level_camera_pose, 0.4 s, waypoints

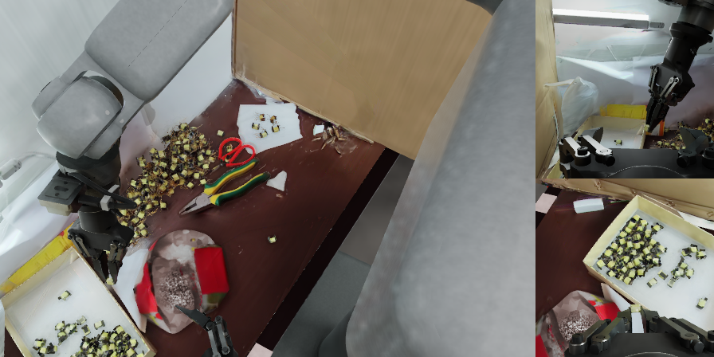R -256 714 184, -9 91 -40, -98 -1 19, 14. L -149 624 81, -77 31 56, 59 2 81, 89. Camera 842, 0 89 45, 100 0 0
R436678296491591460402499519014 L463656270423531556559502581089

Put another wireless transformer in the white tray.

R424693287470582451417503556000
